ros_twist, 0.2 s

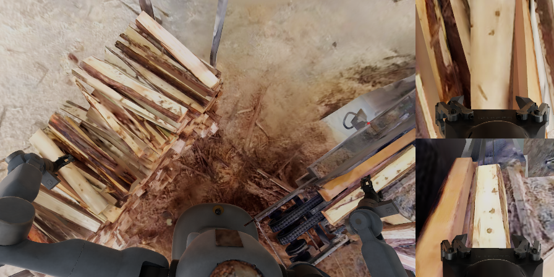R 304 -650 861, 52 -57 -64, -80 -58 -14, 78. L 322 704 818, 12 12 -99, -73 68 0, 92. Camera 220 59 1937, 23 1 -97, 4 -100 0

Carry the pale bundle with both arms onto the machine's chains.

right_twist: {linear: {x: -0.001, y: -0.010, z: 0.012}, angular: {x: -0.01, y: -0.01, z: 0.00}}
right_gripper: {position: 0.093}
left_twist: {linear: {x: -0.002, y: 0.003, z: 0.006}, angular: {x: 0.01, y: 0.01, z: 0.04}}
left_gripper: {position: 0.051}
